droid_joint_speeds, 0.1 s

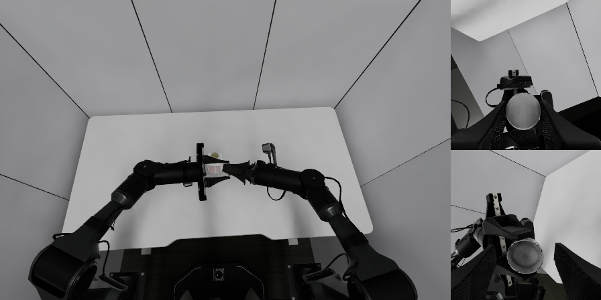R joints 13 85 -54 89 55 -43, 310 -51 298, 31 92 -24, 28 -33 -90, 65. L joints -26 95 -67 -91 56 -44, 309 -33 294, 12 -97 -21, 91 3 41, 38. Camera 70 -16 920, 44 -3 -90, -3 -100 2

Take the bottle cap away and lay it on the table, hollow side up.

[0.03, -0.04, 0.05, 0.06, -0.08, -0.02, 0.75, 0.00, 0.00, 0.00, 0.00, 0.00, 0.00, 0.85]
